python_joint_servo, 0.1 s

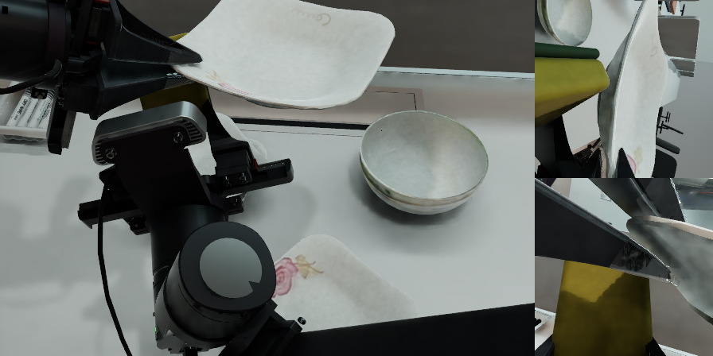R joints 63 112 63 70 47 -28, 351 78 269, 95 22 23, 18 -96 20, 47. L joints -21 81 85 -36 40 -69, 337 66 335, 37 -84 -40, 21 -35 91, 10. Camera -25 -28 609, 67 5 -74, 8 -100 0
right.servo_j([1.092, 1.947, 1.097, 1.225, 0.816, -0.497])
right.gripper.move(0.047)
left.servo_j([-0.359, 1.414, 1.490, -0.625, 0.705, -1.197])
left.gripper.move(0.010)

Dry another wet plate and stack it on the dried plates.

right.servo_j([1.102, 1.829, 0.963, 1.063, 0.756, -0.373])
right.gripper.move(0.002)
left.servo_j([-0.380, 1.380, 1.398, -0.477, 0.641, -1.271])
left.gripper.move(0.000)
